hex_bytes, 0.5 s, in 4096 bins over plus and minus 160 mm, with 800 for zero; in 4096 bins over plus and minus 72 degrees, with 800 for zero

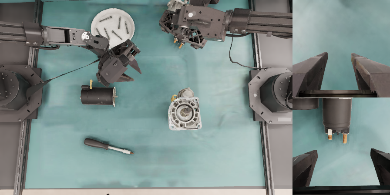R 136 684 346, 15 95 28, 86 1 -51, 65. L -24 693 209, 64 71 -29, -68 36 -64, 28. Camera 799, 2 98 19, 100 -2 0

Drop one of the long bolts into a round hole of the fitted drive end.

7FE80D9557D581B8040D95F581C5CD7546FFD2CB22
